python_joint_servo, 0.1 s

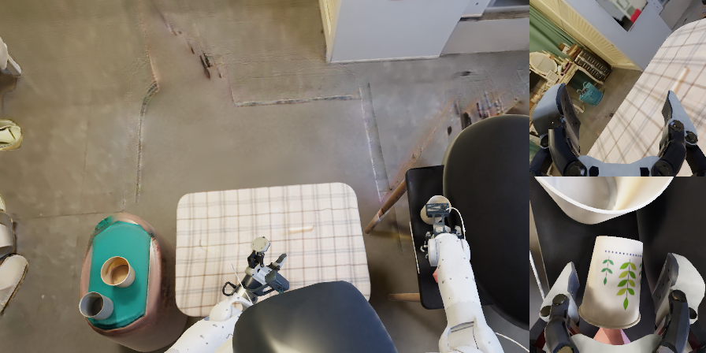R joints -79 -49 73 -52 -63 5 33, 430 -568 -18, 45 -35 -82, -12 -94 33, 81. L joints 87 -76 -32 -65 112 38 22, 384 -4 143, 80 -59 8, -35 -58 -73, 94. Camera 58 41 1375, 41 -2 -91, -7 -100 -1
right.servo_j([-1.382, -0.856, 1.268, -0.899, -1.107, 0.084, 0.582])
right.gripper.move(0.081)
left.servo_j([1.519, -1.321, -0.557, -1.128, 1.949, 0.668, 0.383])
left.gripper.move(0.094)

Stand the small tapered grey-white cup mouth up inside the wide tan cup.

right.servo_j([-1.336, -0.879, 1.252, -0.821, -1.119, 0.062, 0.553])
right.gripper.move(0.082)
